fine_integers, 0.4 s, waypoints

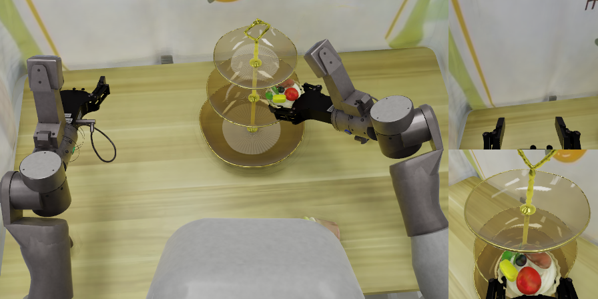R 562 -140 172, 63 57 -52, 66 -75 -1, 55. L 577 241 242, 95 -12 -28, -12 -99 2, 70. Camera -79 27 1047, 52 -4 -85, -7 -100 0
56192,-13998,17202,-23102,-8733,-12903,5517,57720,24103,24192,24416,-1327,18348,7020

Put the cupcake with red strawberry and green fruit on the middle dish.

57800,-12409,16142,-23066,-8733,-12938,1422,57720,24104,24192,24416,-1327,18348,7020
